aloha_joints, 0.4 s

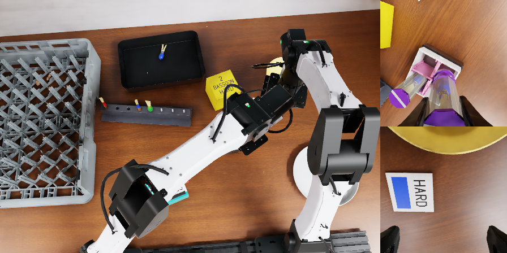R joints -3 120 96 -66 0 19, 401 -269 76, 0 1 -100, -35 -93 -1, 73. L joints -56 126 119 -71 -10 3, 286 -132 145, 24 -8 -97, -84 -52 -17, 26. Camera 21 11 915, 36 -2 -93, -8 -100 -1
[-0.976, 2.194, 2.075, -1.238, -0.169, 0.060, 0.28, -0.051, 2.093, 1.675, -1.149, -0.009, 0.329, 0.78]

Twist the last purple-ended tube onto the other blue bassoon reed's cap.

[-0.980, 2.195, 2.066, -1.238, -0.201, 0.054, 0.00, -0.059, 2.114, 1.689, -1.139, 0.004, 0.325, 0.80]
